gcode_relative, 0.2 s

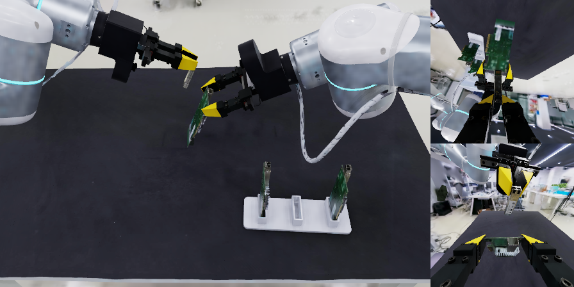R 673 18 210, 0 92 -40, 100 0 0, 63. L 692 50 298, -2 -90 -44, 99 5 -15, 12. Camera 110 12 696, 67 0 -74, -4 -100 -3

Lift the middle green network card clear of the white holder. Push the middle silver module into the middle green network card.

T1 G91 G1 X0.0 Y0.0 Z0.0 A0.0 B0.0 C0.0 S46.7
T2 G91 G1 X6.4 Y-16.9 Z5.4 A-2.3 B4.3 C2.8 S0.0
